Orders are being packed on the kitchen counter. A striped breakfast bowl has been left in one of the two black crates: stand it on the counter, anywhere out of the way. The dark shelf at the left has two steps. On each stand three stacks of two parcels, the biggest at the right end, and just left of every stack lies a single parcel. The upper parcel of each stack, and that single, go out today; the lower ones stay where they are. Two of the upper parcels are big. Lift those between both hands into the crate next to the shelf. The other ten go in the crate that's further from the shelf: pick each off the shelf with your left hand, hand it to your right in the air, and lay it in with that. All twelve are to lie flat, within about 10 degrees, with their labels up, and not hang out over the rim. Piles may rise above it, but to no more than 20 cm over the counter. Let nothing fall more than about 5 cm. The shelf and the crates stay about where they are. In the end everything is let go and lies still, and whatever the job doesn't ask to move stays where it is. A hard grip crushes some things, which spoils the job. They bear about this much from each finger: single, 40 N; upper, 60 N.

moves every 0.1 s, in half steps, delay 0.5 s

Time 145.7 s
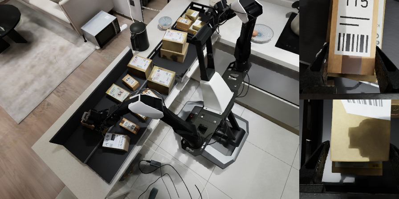C564 R579716495444574537555500583075 L399707306436574518528500596052

R486442495504494499500 L555458592491540504490
R465452477507480500500 L577464615492548503490
R444454460509468498500 L590470618492552503490
R424450437512456499500 L598476616492554503490
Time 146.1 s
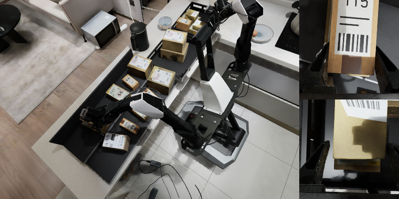C564 R579709494444575536555502583075 L401699309438576520532501595052

R415446424513448500500 L603478613494556505490
R416444413514444502500 L607476607495556506490
R419442410512444503500 L609474603496554508490
R421442406511444504500 L608472606499554508490
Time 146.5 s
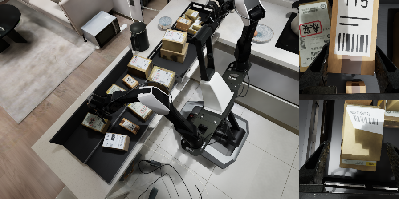C564 R574700491442575531545498589075 L413692329444576533560510580052

R420442408511444504500 L608470606499556508490
R417444407511442504500 L607470607500558510490
R414446410511442504500 L608470609503558510490
R415454411511444504500 L607470607505560514490
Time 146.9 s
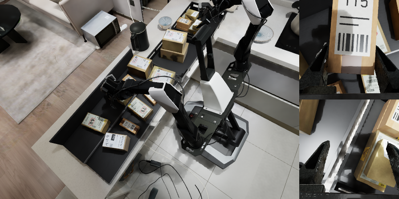C564 R558691475434574515510489599075 L433688351456575549585517550051

R415456411512444506500 L609474603506562515490
R421460409514446509500 L611478597506562515490
R425462408516448511500 L614484594506562515490
R433466405516450511500 L616486590508558517490
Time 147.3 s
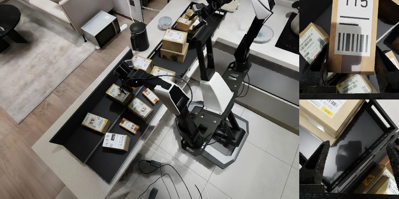C564 R543679458430571496473478594075 L454683371473574561596524514051

R436470403516454511500 L618486586508554517490
R448482412512464509500 L605488576507542512490
R454492419508472507500 L588488566506530508490
R468502441504484502500 L562494548505518504490
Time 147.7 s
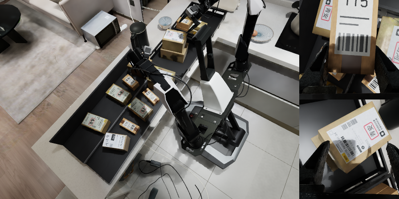C564 R529670441430568478443465574075 L476678390493569572589536474051

R475506457503492500500 L543496537503510500490
R487506477 L519500521
R494502489 L506496511
hold
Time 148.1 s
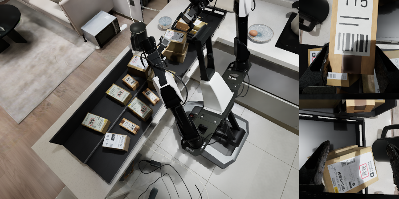C564 R519664425431565467430454555075 L495676405507566574574546451051

hold
hold
hold
R491512494499502498500
